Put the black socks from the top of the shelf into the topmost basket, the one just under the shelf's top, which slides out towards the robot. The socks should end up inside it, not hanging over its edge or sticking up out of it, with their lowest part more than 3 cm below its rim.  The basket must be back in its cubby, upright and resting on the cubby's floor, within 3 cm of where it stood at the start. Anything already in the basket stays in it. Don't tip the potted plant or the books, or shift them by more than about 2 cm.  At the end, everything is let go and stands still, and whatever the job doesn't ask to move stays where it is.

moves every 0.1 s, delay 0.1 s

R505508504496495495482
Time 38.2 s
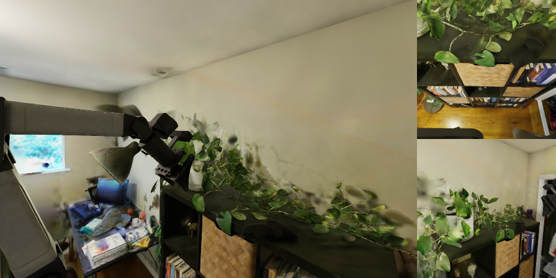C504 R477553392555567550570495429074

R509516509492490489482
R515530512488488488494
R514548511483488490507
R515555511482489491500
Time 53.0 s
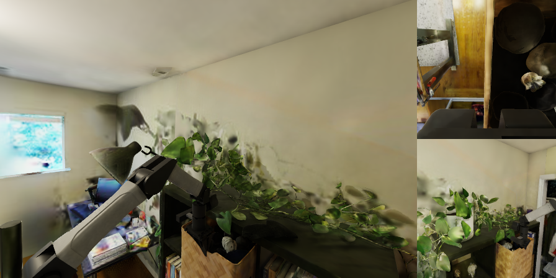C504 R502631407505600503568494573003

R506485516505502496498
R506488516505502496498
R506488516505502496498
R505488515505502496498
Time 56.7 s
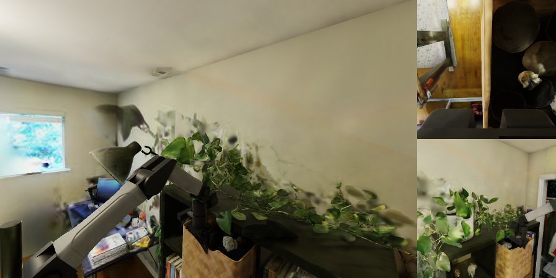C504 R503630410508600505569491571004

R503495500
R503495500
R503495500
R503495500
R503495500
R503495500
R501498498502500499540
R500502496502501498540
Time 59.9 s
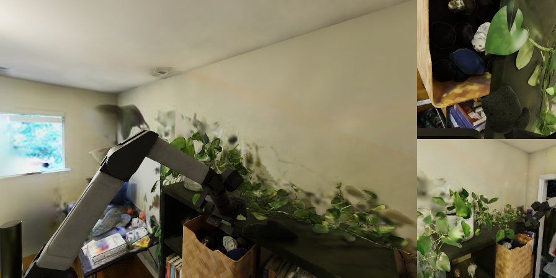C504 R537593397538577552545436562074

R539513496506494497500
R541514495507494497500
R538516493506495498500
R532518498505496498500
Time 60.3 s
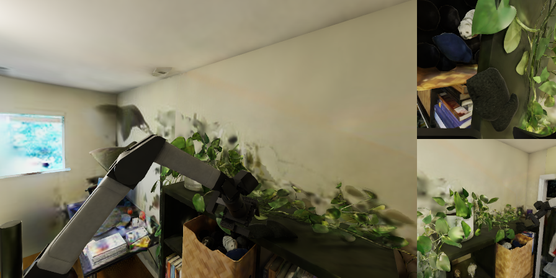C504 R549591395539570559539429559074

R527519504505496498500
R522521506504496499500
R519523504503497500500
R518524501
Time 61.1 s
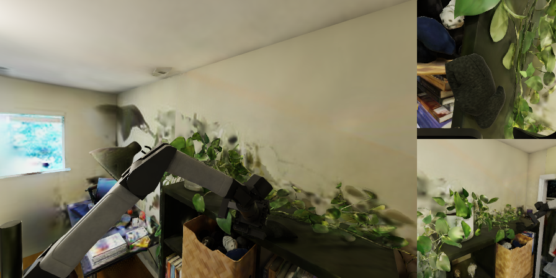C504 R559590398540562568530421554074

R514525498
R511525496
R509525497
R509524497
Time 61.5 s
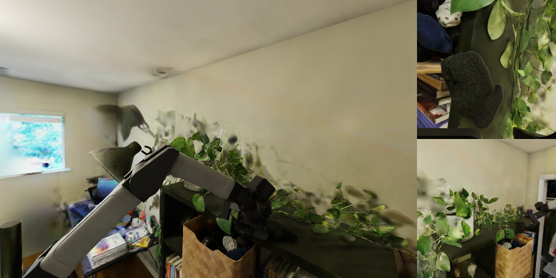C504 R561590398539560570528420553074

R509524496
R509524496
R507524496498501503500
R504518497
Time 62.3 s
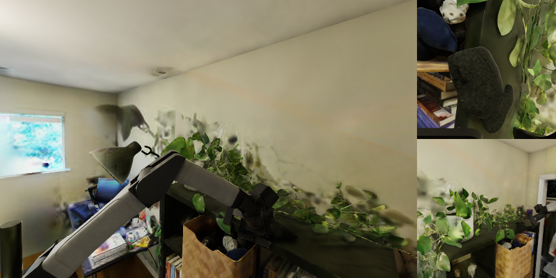C504 R563596397539561569530421553074

hold
hold
R501505503500501500500
R503509506
R503510511
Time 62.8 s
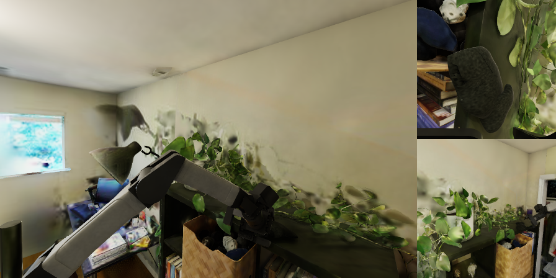C504 R563596397539561569530421553074

R502510515
R501506516
R499502519
R497501520
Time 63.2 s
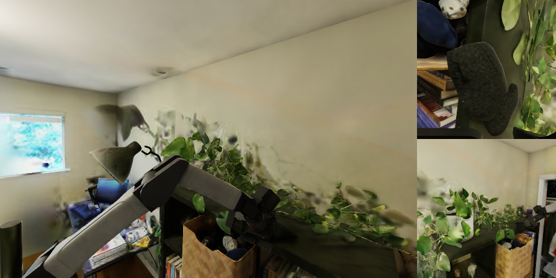C504 R565599398540562568531421553074

R497502519
R498504516
R498506514
R497508511500502501460
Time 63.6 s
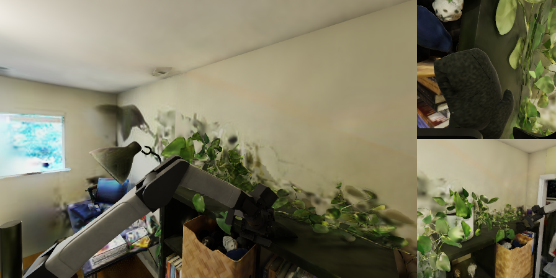C504 R566599402540561568530421553074

R495510509500501501460
R494511506500501501460
R491514504500500502463
R488519502500500503484
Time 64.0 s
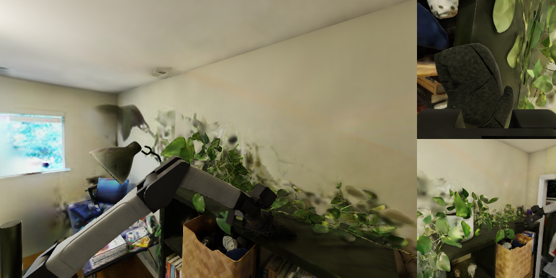C504 R567598403542560568529420553016

R487521500500500504492
R487518499499500504492
R487516497499500505492
R486516497499500504492
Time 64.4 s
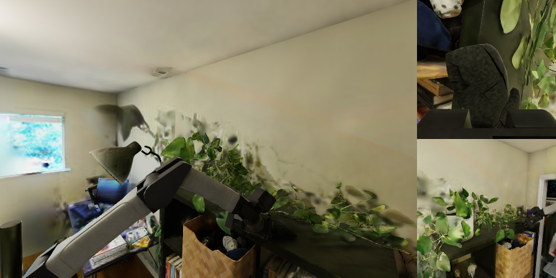C504 R566601403542559568528420552009

R486515497500500504492
R485514497500500504492
R485513497499500505492
R484513497499500506492
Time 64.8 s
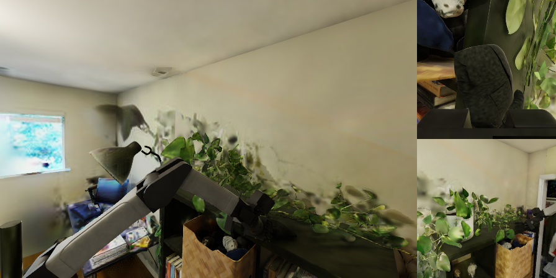C504 R566603402543558569527419552009

R485512498499500506492
R485504497499500506492
R486496497499500506492
R487481495498500506492
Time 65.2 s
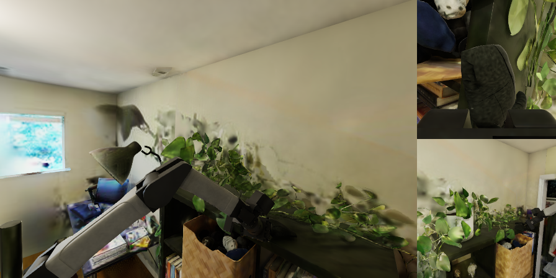C504 R565604402542560568528420553009

R490464495497500505492
R495447493495500503492
R501431492494500500492
R495430500495503496492
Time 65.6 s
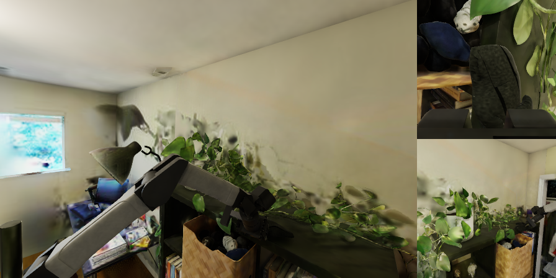C504 R558602399531571563540430559008

R485439508495506494492
R478459509496507497493
R467470516496507499493
R458478518496507502493
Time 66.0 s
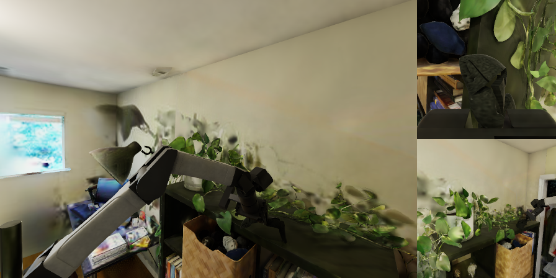C504 R556589398536574557541433562008

R454481517495508502493
R463479512497507501493
R463477511497508501493
R462478509497509501493
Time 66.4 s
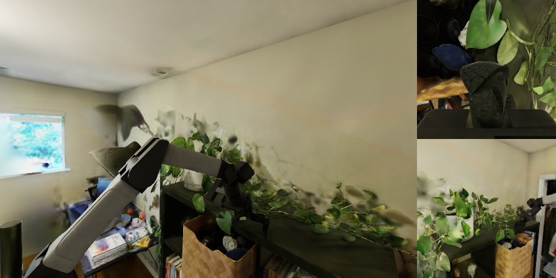C504 R544588405535579550546439564007

R461480509497509501493
R463481510498508501493
R473482506499507500493
R478483502499507500493
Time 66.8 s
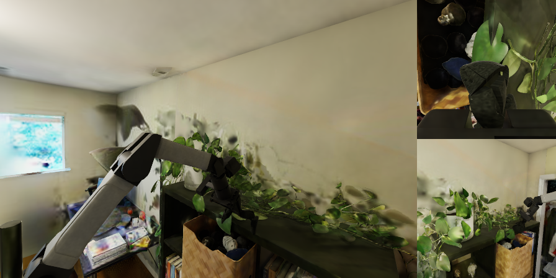C504 R534587409535583544552444564007

R480483501499507500493
R479483502499506500493
R480481505500505499493
R482479505501504499493
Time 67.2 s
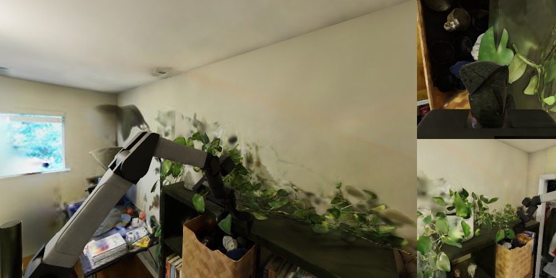C504 R529588409535585539557448564007

R484478504501504498493
R485477504501504498493
R485476505502504498493
R487475505503503497493
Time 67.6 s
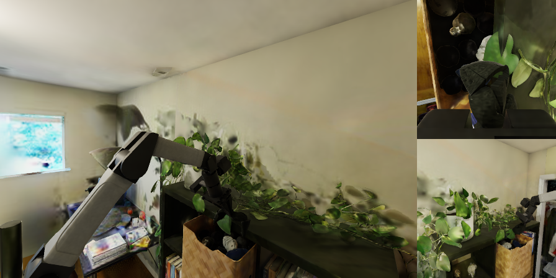C504 R525589409534587535560452564007

R491474505504502497493
R493474504503502497493
R494475503503501497493
R496474505504501496493
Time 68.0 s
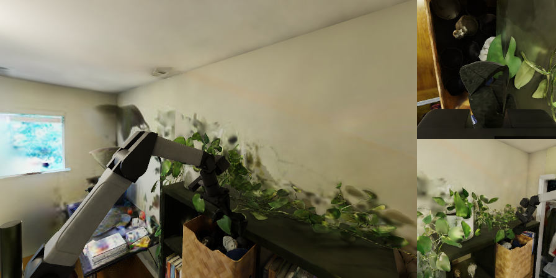C504 R523589409533588533561453564007

R496474506505500495493
R497476506504500496493
R497484503503500497493
R498497500
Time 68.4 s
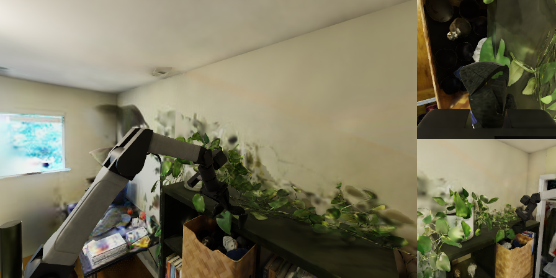C504 R523582411537585536559448562007

R499505499
R499508498
R499507498
R499508498
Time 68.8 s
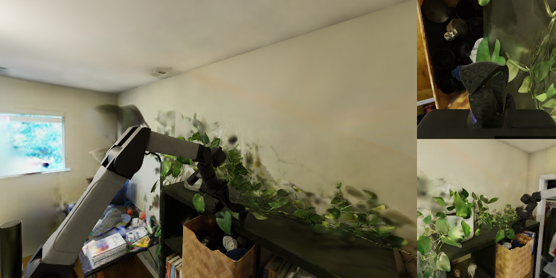C504 R523581411538585537559447561007

R499507498
R499505499
R500503500
R500502500
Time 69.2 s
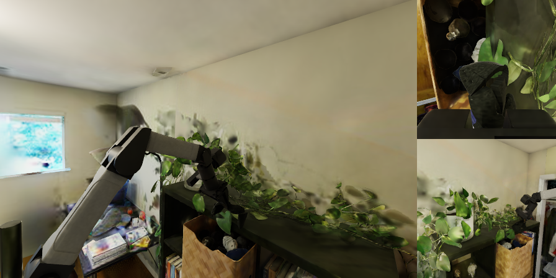C504 R522582411537585537559448561007

R500502500
R500502500
R500502500
R500502500
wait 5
R496510504497500503493
R491519508494500506493
R490531512492500508493
R492537515492500508493
R495541512492501508493
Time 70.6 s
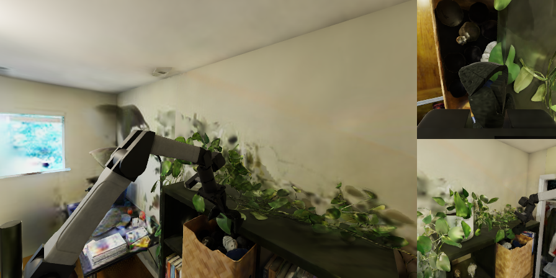C504 R519588412531590531562456565007

R499541508492502507493
R502528506495502504493
R502528505496502504493
R502531505495501504493
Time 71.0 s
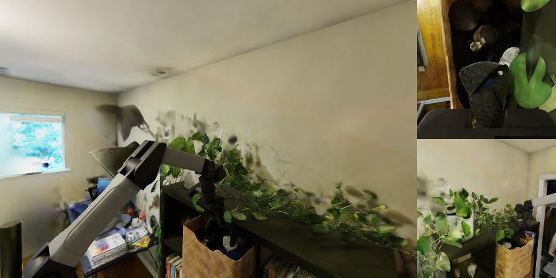C504 R517601413523595522565468569007

R502529505496501504493
R498536506495501505493
R495539508494501505493
R496530509496501504493
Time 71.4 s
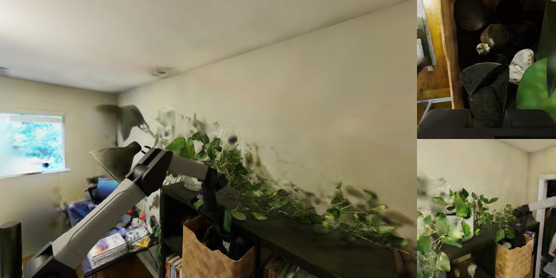C504 R517611413518597517567475570007

R490530513497501503493
R486531516497501503493
R487527516498501502493
R483531518498501503493
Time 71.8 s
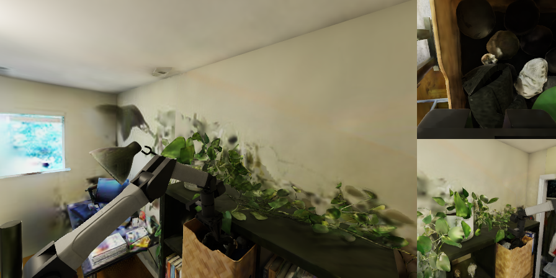C504 R514620416515598513567480571007

R480533520498501503493
R486525517
R484523517
R482524519
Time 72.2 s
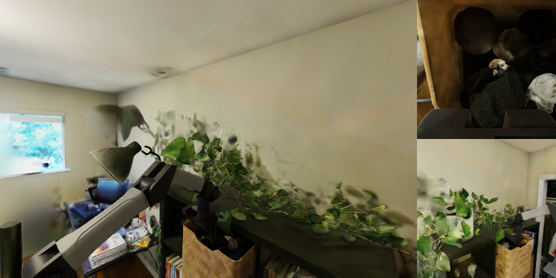C504 R509627420514599509568484572007

R484522518
R484521516
R488516511501501503539
R493512507501502502540
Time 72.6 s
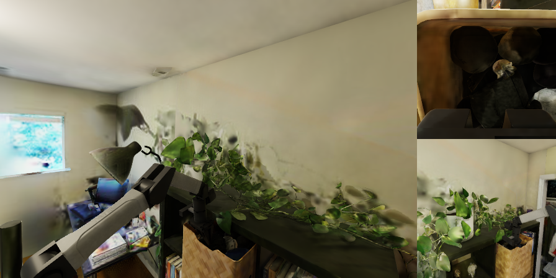C504 R505631425514598510567483572010

R496509505501502502533
R498507504501501502511
R495509501500501503500
R495510501500501503500
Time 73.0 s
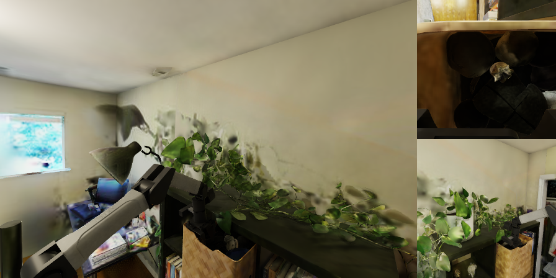C504 R505632426515598511567482572047

R496508501
R496506501
R496506500
R497505500
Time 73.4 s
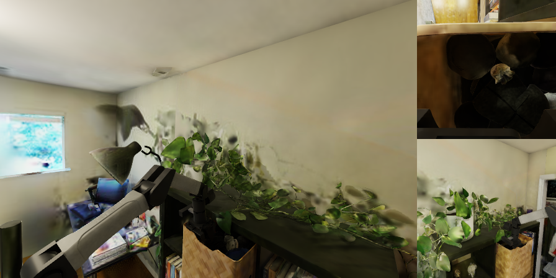C504 R505633426514598510568483571046

R497505500
R497505500
R497505500
R496494499
R494483497
R494465492501500500506
R494447489503500498506
R492432480507500494520
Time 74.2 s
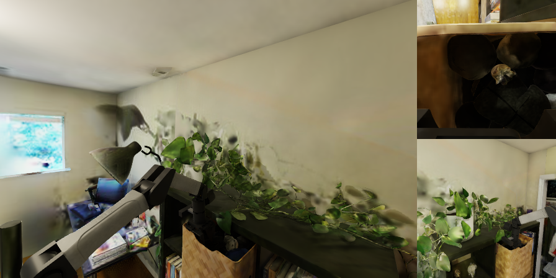C504 R503633425512599510569484571048

R495418475512500488517
R500430481510500489515
R495452471506500491507
R495473468506501491505
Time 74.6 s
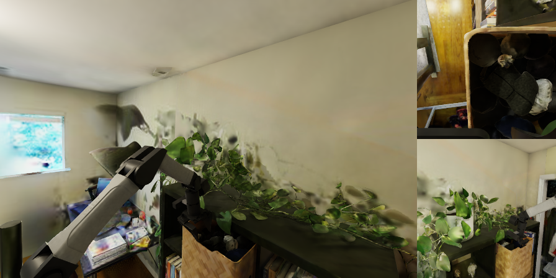C504 R499619420518597519567474569072

R492479462504501491500
R497473471505500491500
R502470480506500490500
R506472486506500489500
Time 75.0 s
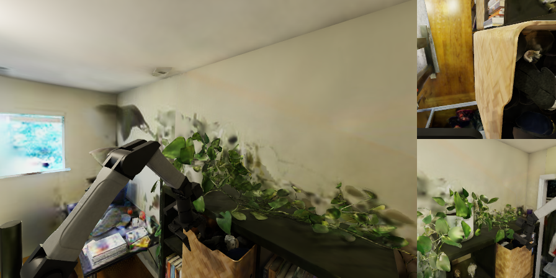C504 R492621411520596522567471569074

R506477487505500490500
R506479488503500491500
R506478489503500492500
R508476492503500491500
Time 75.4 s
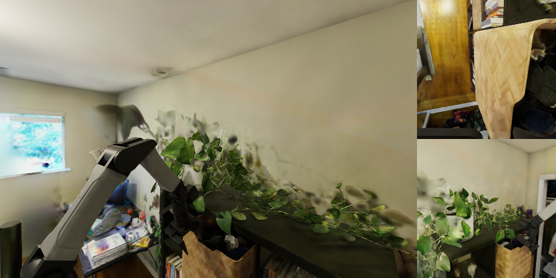C504 R490623407522594525566467568074

R508474493504500491500
R508475493504501491500
R509475493503501491500
R511474495503501492500
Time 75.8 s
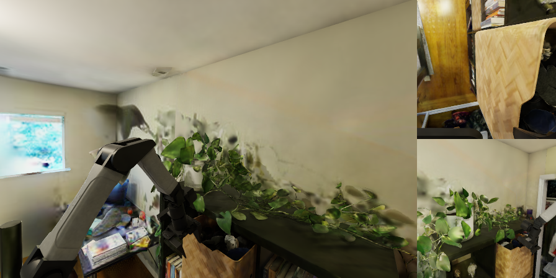C504 R489624406523594526566465567074

R512472496503501492500
R513471498503501492500
R513471498503501492500
R513471498503501492500
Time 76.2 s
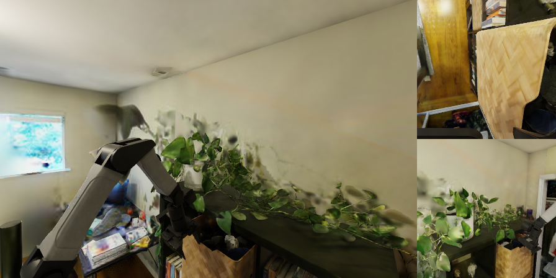C504 R488625405523594526566465567074

R512473499503500492500
R509481499501500494500
R506490498500500496500
R503498497
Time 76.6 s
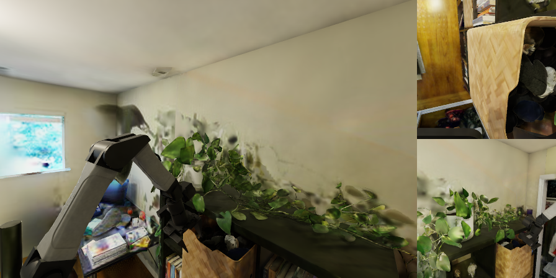C504 R491618406529591529563459566074

R502500497
hold
hold
hold
